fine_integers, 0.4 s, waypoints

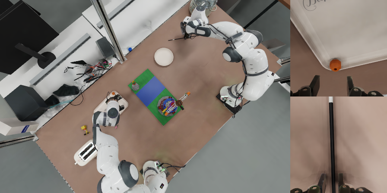R 714 -662 13, -1 1 -100, 85 -53 -1, 20. L 723 327 101, 48 -12 -87, 24 97 0, 42. Camera 409 205 1181, 10 -9 -99, -68 -74 0
71361,-66234,1331,-27403,-15134,135,2037,72316,32699,10081,3209,26105,-836,4234

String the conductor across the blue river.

71261,-66221,1682,-27403,-15134,135,48,72328,32699,10095,3218,26102,-829,4305
